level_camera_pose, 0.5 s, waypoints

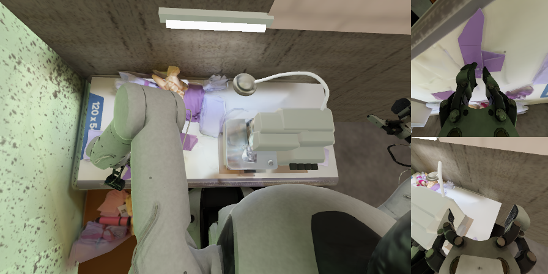R 623 539 234, -43 30 85, 90 2 44, 121. L -264 842 85, 0 100 0, -91 0 42, 11. Camera 864, 7 97 22, 100 -7 0
R656635309457530585590502544121 L434711271500600500409500542011

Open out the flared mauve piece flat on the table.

L437709274500600500405500532000
